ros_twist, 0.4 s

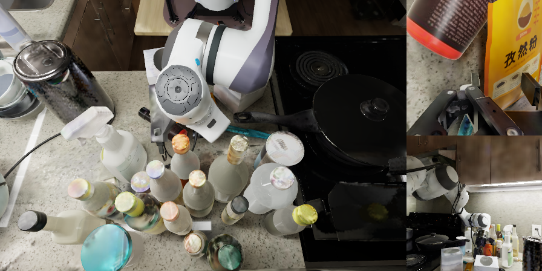R 590 -65 30, -43 7 -90, -90 -6 43, 55. Camera 936 -54 592, -45 0 -90, 0 100 0

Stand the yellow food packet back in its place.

twist: {linear: {x: 0.002, y: 0.001, z: 0.000}, angular: {x: 0.00, y: 0.00, z: 0.00}}
gripper: {position: 0.055}
